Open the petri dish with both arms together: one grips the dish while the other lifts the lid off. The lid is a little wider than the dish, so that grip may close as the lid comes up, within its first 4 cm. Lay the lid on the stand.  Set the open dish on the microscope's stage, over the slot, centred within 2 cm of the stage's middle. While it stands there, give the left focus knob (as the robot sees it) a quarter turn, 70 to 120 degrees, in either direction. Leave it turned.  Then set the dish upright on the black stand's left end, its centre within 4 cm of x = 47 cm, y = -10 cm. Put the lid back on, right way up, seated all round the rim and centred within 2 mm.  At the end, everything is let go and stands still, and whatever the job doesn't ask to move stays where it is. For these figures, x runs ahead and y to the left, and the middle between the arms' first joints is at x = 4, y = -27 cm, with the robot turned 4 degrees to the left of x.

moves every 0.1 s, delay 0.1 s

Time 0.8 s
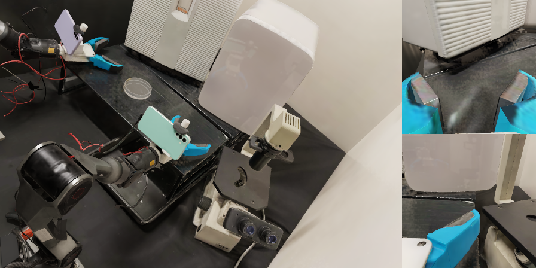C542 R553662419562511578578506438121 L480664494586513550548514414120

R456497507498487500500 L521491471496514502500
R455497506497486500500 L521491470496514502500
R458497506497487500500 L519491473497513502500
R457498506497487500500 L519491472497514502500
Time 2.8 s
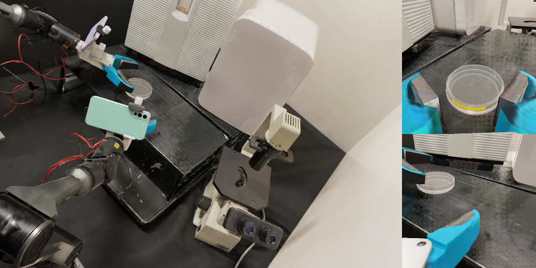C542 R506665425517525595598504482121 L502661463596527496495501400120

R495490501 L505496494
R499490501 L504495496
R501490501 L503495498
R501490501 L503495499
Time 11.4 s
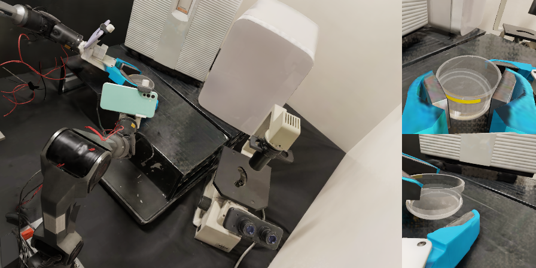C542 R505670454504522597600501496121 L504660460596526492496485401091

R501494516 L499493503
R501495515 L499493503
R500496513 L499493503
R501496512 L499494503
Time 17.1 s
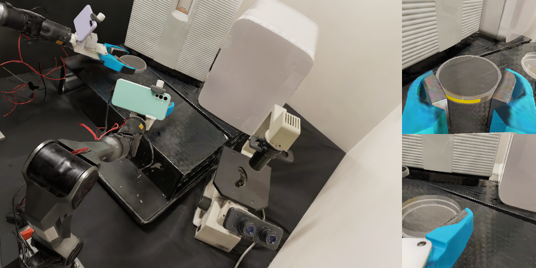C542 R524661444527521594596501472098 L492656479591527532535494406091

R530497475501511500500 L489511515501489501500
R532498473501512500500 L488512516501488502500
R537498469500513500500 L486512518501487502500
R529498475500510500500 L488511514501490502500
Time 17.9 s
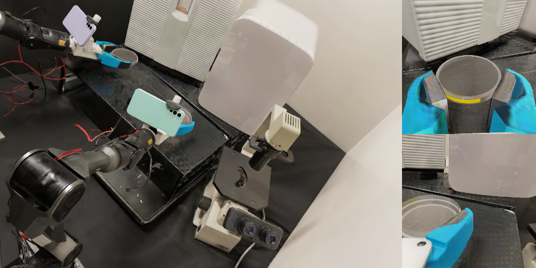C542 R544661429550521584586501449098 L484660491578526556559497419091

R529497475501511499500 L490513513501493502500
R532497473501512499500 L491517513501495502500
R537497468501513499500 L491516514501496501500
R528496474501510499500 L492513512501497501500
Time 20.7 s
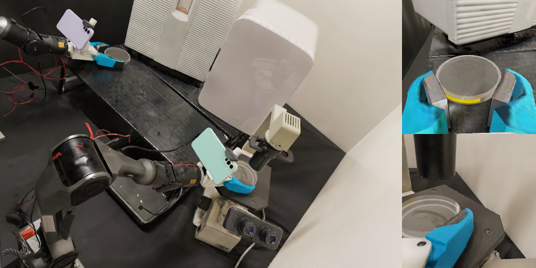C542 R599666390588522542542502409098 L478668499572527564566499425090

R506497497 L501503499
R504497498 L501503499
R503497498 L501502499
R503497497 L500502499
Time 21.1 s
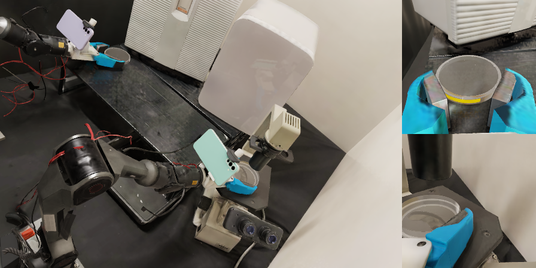C542 R600666390588522542542502409098 L478668499572527564566499425090

R503497497 L500502500
R503497497 L501502499
R503497498 L500502499
R502497498 L500502499
R502497498 L500502499
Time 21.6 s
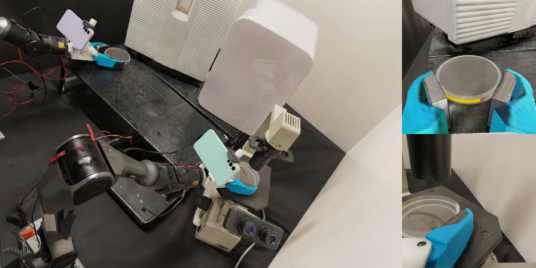C542 R600666390588521542542502409098 L478668499572527563566499425090

R502497498 L500502500
R502497498 L500502500
R502497499
R501497499
R501497499
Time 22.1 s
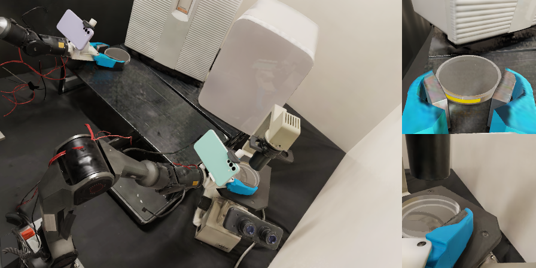C542 R600666390588521541542502409098 L478668499572527563566499425090

R501497499
R501497499
R501497499
R501498499
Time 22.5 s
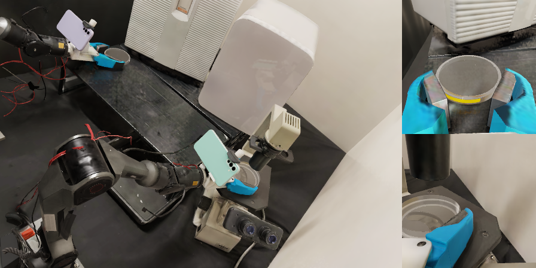C542 R600666390589521541542502409098 L478668499572527563566499425090

R501498499
hold
hold
hold
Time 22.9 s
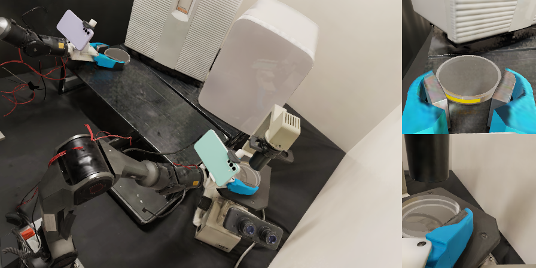C542 R601665389589520541542502409098 L478668499572527563566499425090

R500500500500500500514 L500500500500500500526
R500500500500500500506 L501500499500500500526
L501500499500500500516
hold
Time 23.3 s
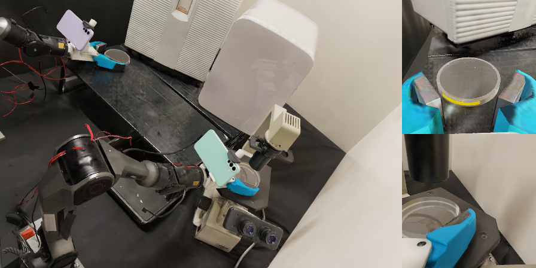C542 R601665389589520541542502409105 L478668499572527563566499425116

hold
hold
hold
R486497494
R473493488
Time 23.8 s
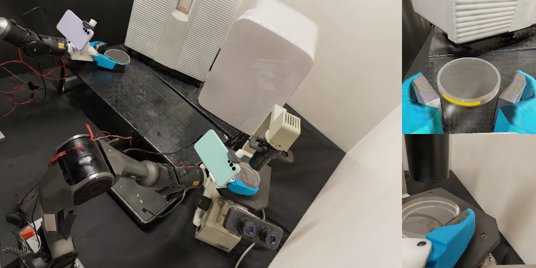C542 R600665389589520541542502409104 L478668499572527564566499425116

R475493489
R470494491500498501500
R464497492500497502500
R467500495499497502500
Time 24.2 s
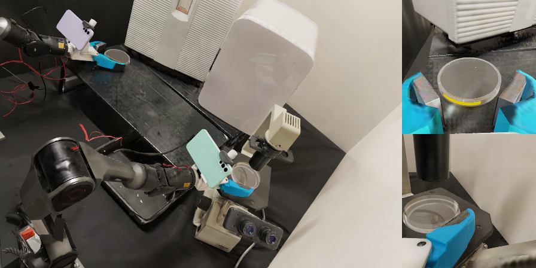C542 R591662384589519542542502409104 L477668499572527564566499425116

R465503500499494502500
R460505503499492502500
R455506506499491502500
R453507509499489502500
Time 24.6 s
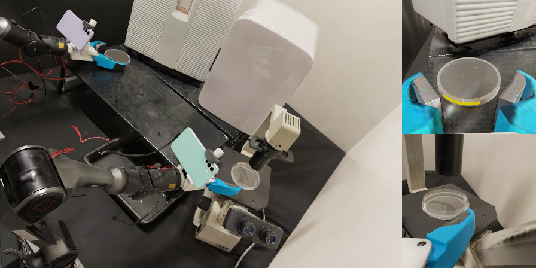C542 R580661384586520547548503412104 L478668499572527564566499425116

R452507509499489502500
R454508508499489502500
R466507506499492502500
R471507505499493502500
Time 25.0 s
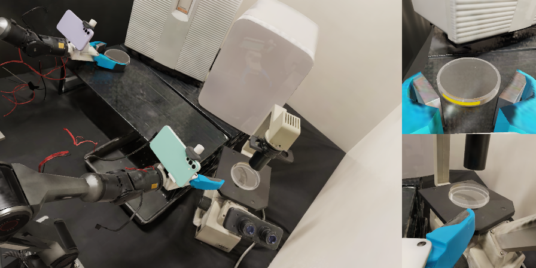C542 R567662386580520556557502418104 L478668499572527563566499425116

R474507505499494502500
R475507504499494502500
R478507504499495502500
R481507503499496502500
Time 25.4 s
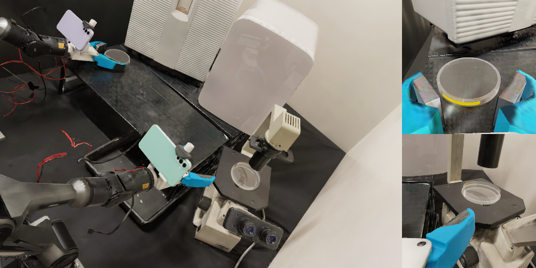C542 R561662387577520560561503421104 L478668499572527563566499425116

R483506502499496502500
R485506501499497502500
R486506501499497502500
R486507501499497502500
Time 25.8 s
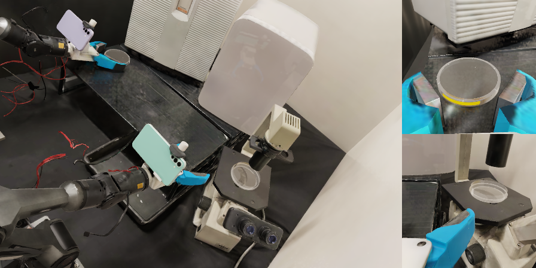C542 R557662389575520563564503423104 L478668499572527563566499425116

R487507501
R490507501
R493506500
R495506499
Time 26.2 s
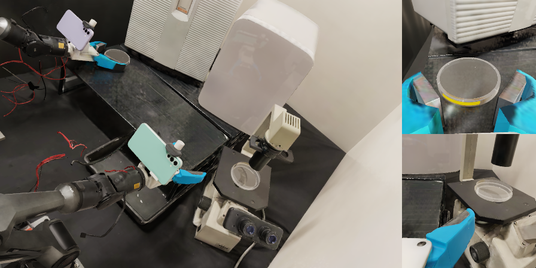C542 R554663389574521564565503424104 L478668499572527563566499425116

R496505499
R496505499
R496505499
R495505500
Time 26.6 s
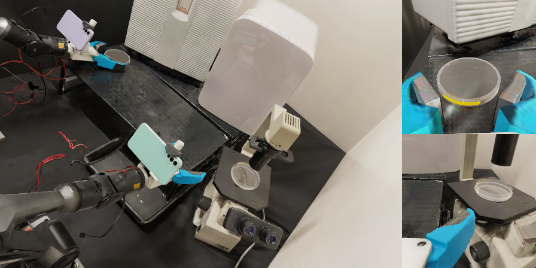C542 R554663389574521564565503424104 L478668499572527563566499425116

R495505500
R495505500
R496505500
R496505499
R496505499
R496505499
R496505499
R496504499
R497504500
R498503500
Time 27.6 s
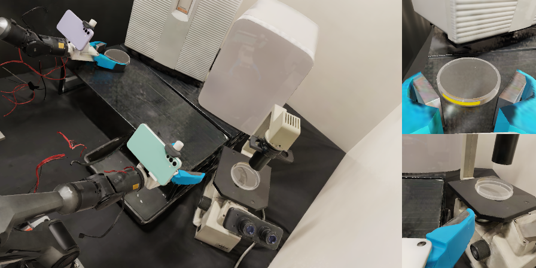C542 R554663389574521564565503424104 L478668499572527563566499425116

R498502500
R498502500
R498502500
R498502500
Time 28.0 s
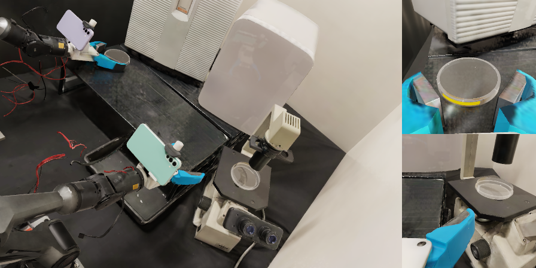C542 R554663389574522564565503424104 L478668499572527563566499425116

R499502500
R499502500
hold
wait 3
R509502488500504500460
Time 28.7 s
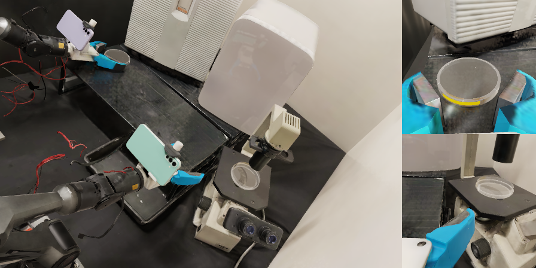C542 R553664389573522564565503424104 L478668499572527563566499425116

R518503476500508499460
R522502471501510499460
R524501469501511498460
R527498467502512498460
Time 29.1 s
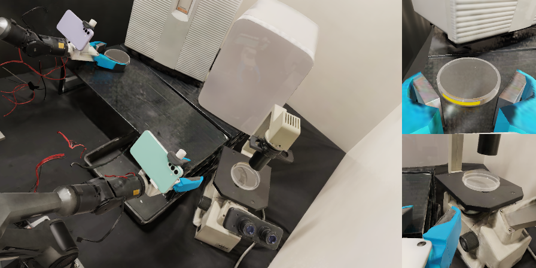C542 R558666382578523558559503419047 L478668499572527563566499425116

R525498471501511498462
R521511480500504500477
R513514491
R510527497498495504500
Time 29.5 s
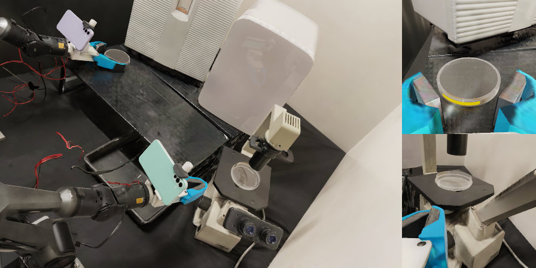C542 R566667372584521549550503413000 L478668499572527563566499425116

R508525500497494504500
R507531504498491506500
R507537509497488506500
R507536510498488506500
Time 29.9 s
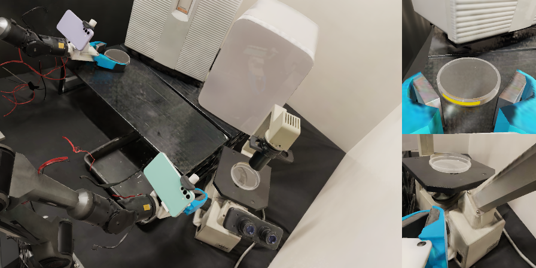C542 R569679371579530554556503417000 L478668499572527563566499425116

R514525519501486505500
R524514526504486505500
R522504523505489503500
R515508517504493502500
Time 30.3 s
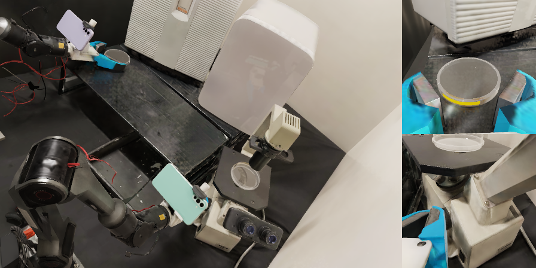C542 R574687377568534565567507426000 L478668499572527563566499425116

R510514511503496502500
R506518506502498501500
R503522501500499502500
R498529497497500505500
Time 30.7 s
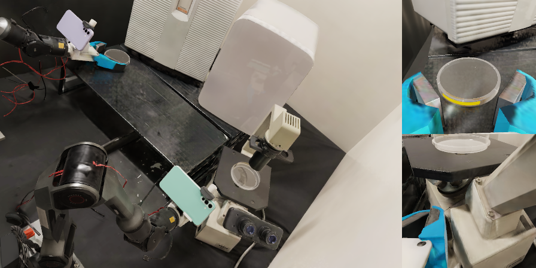C542 R576688381565531569570510430000 L478668499572527563566499425116

R494535494495501508500
R490546492493501512500
R485557492491501515500
R485559496491501516500
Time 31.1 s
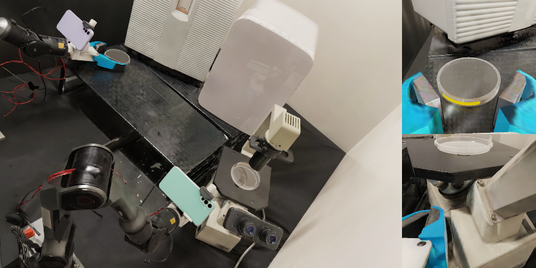C542 R576688382565529570572509431000 L478668499572527563566499425116

R485562499490501516500
R486561502490501515500
R487560503489501515500
R489559502489502515500
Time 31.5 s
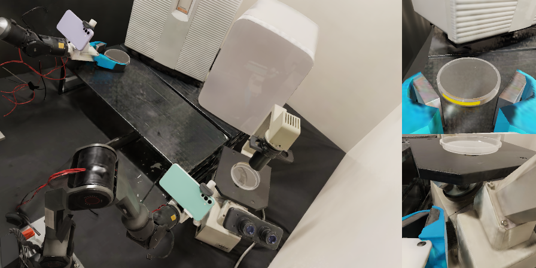C542 R576689387563529572573508432000 L478668499572527563566499425116

R490559501490503515500
R491553497491503514500
R492548494491503513500
R498529489494504511500
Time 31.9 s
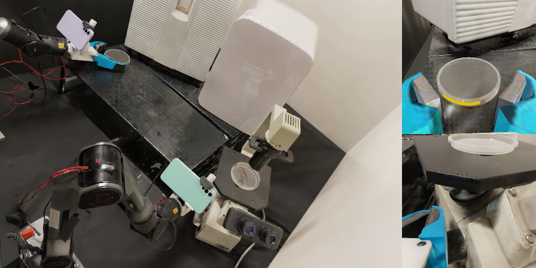C542 R576691392562530572574508433000 L478668499572527563566499425116

R503510488497505507500
R503497481499507505500
R502485476499508501500
R494486468499508499500
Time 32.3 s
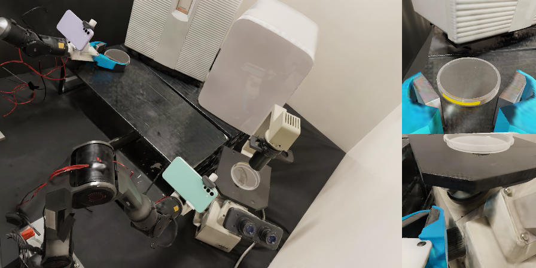C542 R577690390564534569571509430000 L478668499572527563566499425116

R486489464498507497500
R482494463497506497500
R481484467499509496500
R481473471501512494500
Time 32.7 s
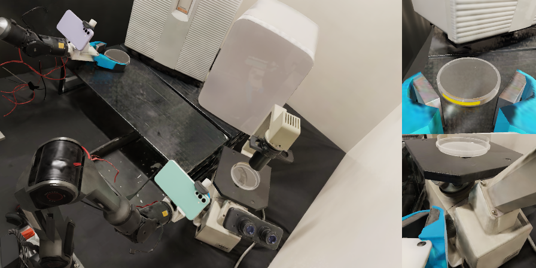C542 R571685377571532562565504424000 L478668499572527563566499425116

R483460480504516492500
R489455487506517491500
R493468491505513495500
R490481502503505499500
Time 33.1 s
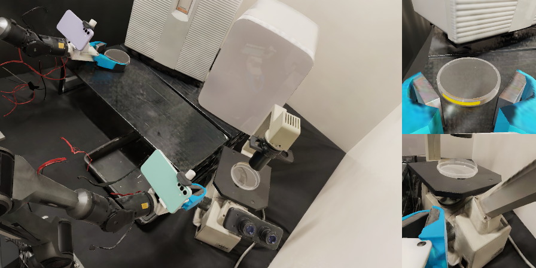C542 R566670373583521552553502415000 L478668499572527563566499425116

R482488516502497501500
R479487525501493500500
R487487518500495499500
R490488515500496499500
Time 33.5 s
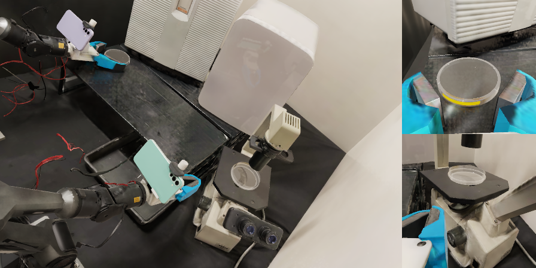C542 R560669378580522555556503417000 L478668499572527563566499425116

R491489515500496499500
R490490516501495500500
R492490515501495499500
R493491513501496499500
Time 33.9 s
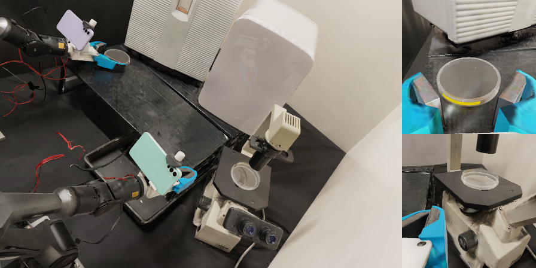C542 R557667383577523560560503420000 L478668499572527563566499425116

R494491512501496499500
R495491510500497499500
R496491508501498500500
R496492509501497499500
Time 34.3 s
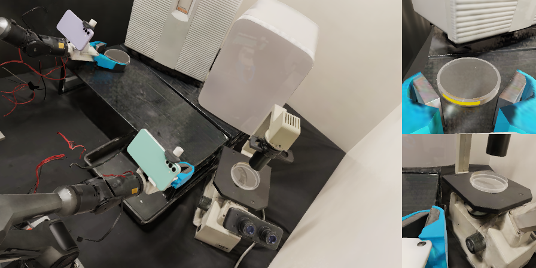C542 R554666387574523563564503423000 L478668499572527563566499425116

R496492508
R497492507
R499493504
R502492502
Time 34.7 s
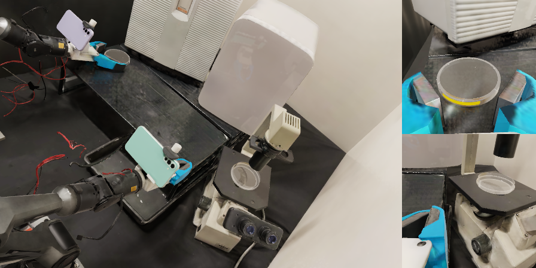C542 R553666388573523564565504424000 L478668499572527563566499425116

R502492501
R502492502
R502493501
R502493501
R502493501
R502493502
R502493502
R501493502
R501492502
R502493502
R502493501
R502493501
R502493501
R502493501
R502493501
R502493501
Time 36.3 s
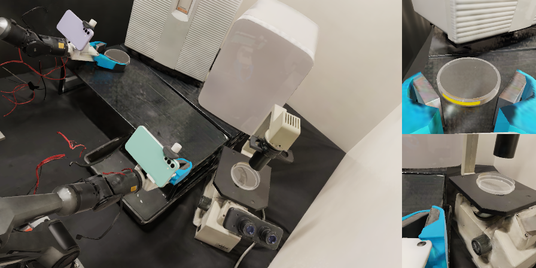C542 R553665388573523564565503424000 L478668499572527563566499425116

R502495501
R501497501
hold
hold
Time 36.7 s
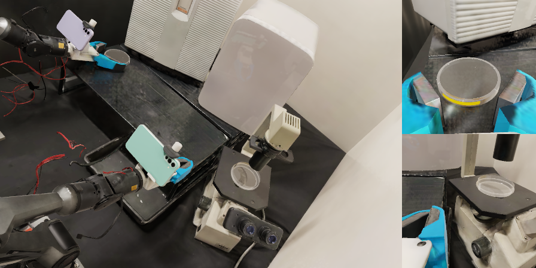C542 R553664389573522564565503424000 L478668499572527563566499425116

hold
R501498500
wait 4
R510501488500504500500
R519502475500508499500
R521502472500510500500
R522505469500510500500
R523508467500511500500
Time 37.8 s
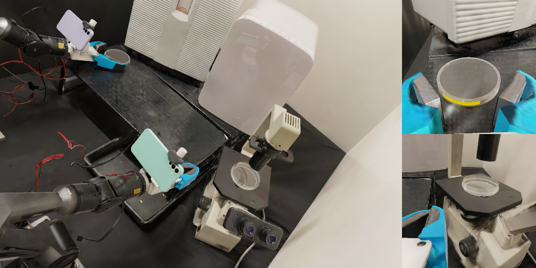C542 R560664381580521557558503418000 L478668499572527563566499425116

R521509470500510500500
R517520480498504502500
R510522489498500503500
R507535495497496506500
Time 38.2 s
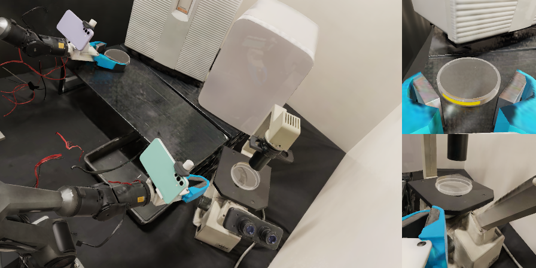C542 R566664373585519550550503414000 L478668499572527563566499425116

R504532498497495505500
R504539502497492507500
R503545506496489508500
R502545507496488508500
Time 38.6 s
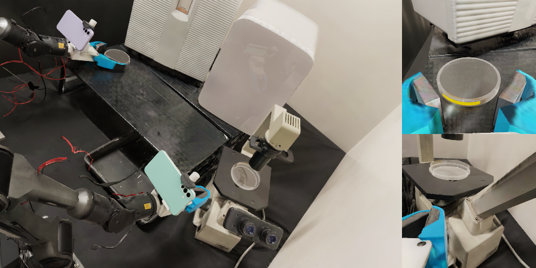C542 R570675371580526554556502417000 L478668499572527563566499425116

R508536518498487508500
R517524526501488507500
R516514523503491505500
R514515520503493505500
